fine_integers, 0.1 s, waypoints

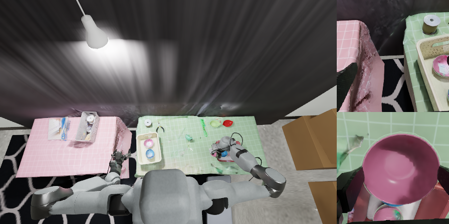R 300 -408 139, 0 1 -100, 99 16 0, 81. L 329 347 269, 77 0 -63, 0 -100 1, 100. Camera 64 -20 1560, 41 0 -91, -3 -100 -1
29969,-40770,13894,-20305,-23844,-108,8128,32879,34730,26924,28348,78,13399,9958

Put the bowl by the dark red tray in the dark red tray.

30671,-49484,16202,-20180,-24095,-106,5964,32750,34863,26787,28383,89,13328,10026
